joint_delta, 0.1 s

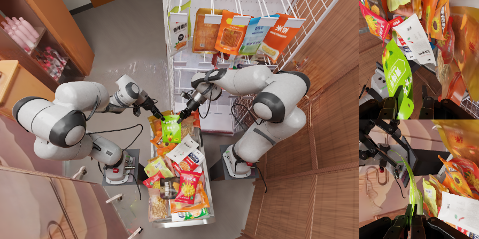R joints 51 -3 -15 -150 68 115 -54, 195 -16 300, -54 65 -54, 35 -41 -84, 4. L joints -29 -16 -2 -158 -58 124 -104, 227 91 299, -37 -59 -72, 79 21 -58, 33. Camera -244 9 1275, 42 -3 -91, -5 -100 1

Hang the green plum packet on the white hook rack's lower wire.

R503432512484407521585496 L524473524510544450484499
